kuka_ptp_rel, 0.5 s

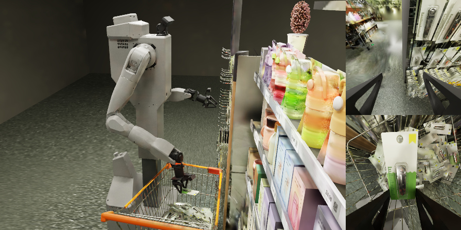R joints 23 -17 -5 88 -44 -49 -25, 321 -415 687, 22 -12 -97, -39 -92 3, 52. L joints -31 4 3 -127 5 26 0, 449 245 1037, 94 -1 -33, -1 -100 1, 89. Torso joints -147. Base. Camera 609 -1996 1764, -20 92 -34, 98 22 0

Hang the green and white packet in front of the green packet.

R: PTP_REL {A1 14.85, A2 -2.07, A3 -0.24, A4 24.34, A5 2.33, A6 15.78, A7 -2.01}
R: GRIP(41.6)
